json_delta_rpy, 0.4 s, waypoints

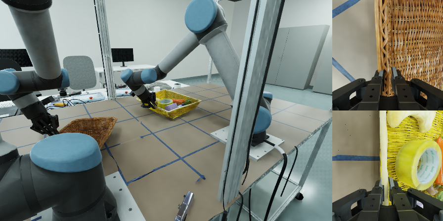R 520 -126 69, 7 -61 -79, 11 -78 62, 7. L 440 426 71, -23 -34 -91, -50 -76 41, 10. Camera -343 355 440, 77 -52 -38, -56 -83 0

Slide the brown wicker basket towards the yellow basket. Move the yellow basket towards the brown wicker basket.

{"right": {"position": {"x": -4.2, "y": 26.3, "z": -0.2}, "rotation": {"roll": 0.0, "pitch": 0.0, "yaw": -0.6}, "grip": 0.00}, "left": {"position": {"x": -3.6, "y": -8.4, "z": 1.5}, "rotation": {"roll": -0.2, "pitch": 0.1, "yaw": 4.3}, "grip": 0.00}}
